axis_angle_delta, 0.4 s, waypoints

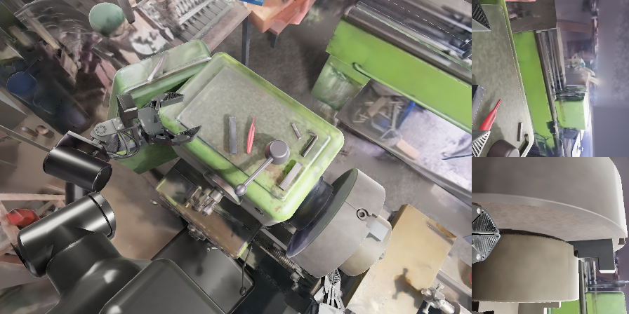R 377 -270 -104, 84 44 -32, 42 -90 -11, 0. L 372 341 134, 93 -25 -28, -26 -97 0, 103. Camera 220 16 794, 20 22 -96, 73 -68 0

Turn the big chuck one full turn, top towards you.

right position: -2.0 -0.5 -3.4; rotation: -0.95 0.26 0.16 1.8
